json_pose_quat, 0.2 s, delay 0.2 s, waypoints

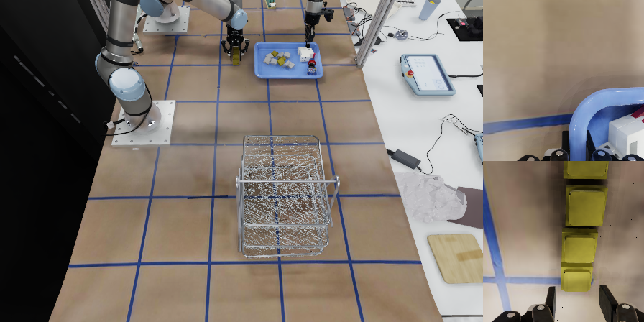R 397 7 33, 1 -36 -93, 100 4 -1, 45. L 775 122 20, -1 -26 -96, -2 -96 26, 16. Camera 430 -1127 988, 0 49 -87, 100 0 -1
{"right": {"position": [0.397, 0.007, 0.033], "rotation": [0.129, 0.681, 0.710, -0.127], "gripper": 0.045}, "left": {"position": [0.775, 0.122, 0.020], "rotation": [0.132, 0.991, -0.009, -0.004], "gripper": 0.016}}

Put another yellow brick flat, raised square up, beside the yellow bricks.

{"right": {"position": [0.396, 0.007, 0.057], "rotation": [0.091, 0.599, 0.792, -0.081]}, "left": {"rotation": [0.129, 0.992, -0.008, -0.005], "gripper": 0.000}}
